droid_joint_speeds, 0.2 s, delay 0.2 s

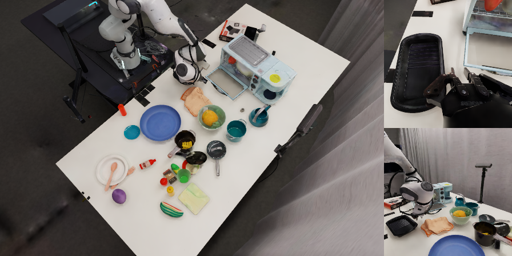R joints 6 22 6 -130 61 142 44, 490 209 38, -5 59 -80, 100 9 1, 35. Camera 1142 -617 1380, -30 34 -89, 74 67 0

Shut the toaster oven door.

[-0.03, 0.00, 0.02, 0.00, -0.01, 0.00, 0.00, 0.60]
